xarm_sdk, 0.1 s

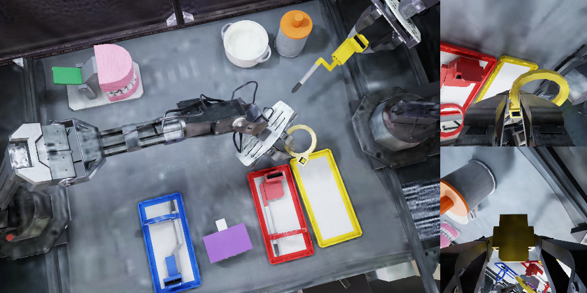R 200 -399 135, 0 62 -79, -69 -57 -44, 44. L -13 -172 101, -24 -53 -81, 54 -77 34, 8. Camera -159 20 887, 24 -5 -97, -23 -97 -1
right.set_servo_cartesian([200.0, -399.2, 135.4, -150.7, 25.3, -36.9])
right.set_gripper_position(595)
left.set_servo_cartesian([-12.7, -171.7, 100.5, 157.3, 28.3, 24.2])
left.set_gripper_position(106)

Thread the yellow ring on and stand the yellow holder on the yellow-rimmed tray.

right.set_servo_cartesian([197.8, -365.9, 157.4, -154.4, 28.5, -37.3])
right.set_gripper_position(0)
left.set_servo_cartesian([-36.5, -164.8, 98.4, 149.3, 27.4, 15.9])
left.set_gripper_position(0)
